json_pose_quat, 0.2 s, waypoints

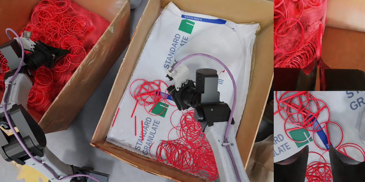R 393 -53 281, 33 51 -79, 80 -60 -6, 37. L 471 409 231, 79 -30 -53, 43 -35 83, 3. Camera 231 57 1097, 17 4 -98, 23 -97 0
{"right": {"position": [0.393, -0.053, 0.281], "rotation": [0.168, -0.851, -0.416, -0.275], "gripper": 0.037}, "left": {"position": [0.471, 0.409, 0.231], "rotation": [0.373, 0.761, 0.433, 0.306], "gripper": 0.003}}

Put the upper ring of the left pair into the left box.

{"right": {"position": [0.408, -0.062, 0.269], "rotation": [0.203, -0.789, -0.491, -0.310]}, "left": {"position": [0.469, 0.412, 0.188], "rotation": [0.362, 0.763, 0.448, 0.292], "gripper": 0.000}}
